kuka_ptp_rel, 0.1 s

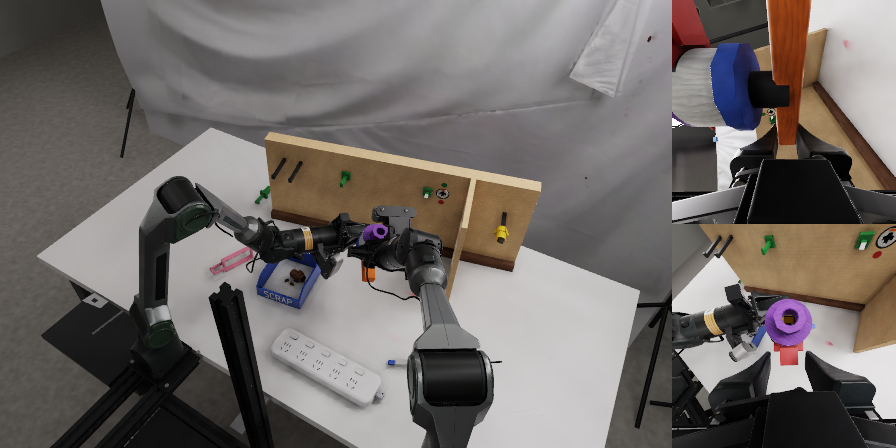R joints 16 91 -73 17 40 -9, 334 -32 226, 40 50 -77, 58 -79 -20, 45. L joints -22 109 -46 20 -51 95, 423 54 171, 77 -62 -15, 6 31 -95, 22. Camera -314 -331 1018, 60 38 -70, 53 -85 0

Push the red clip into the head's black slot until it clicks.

R: PTP_REL {A1 -0.57, A2 -2.08, A3 -0.24, A4 -0.21, A5 2.43, A6 0.20}
L: PTP_REL {A1 0.02, A2 -0.01, A3 -0.11, A4 0.01, A5 0.32, A6 -0.16}
L: GRIP(0.0)
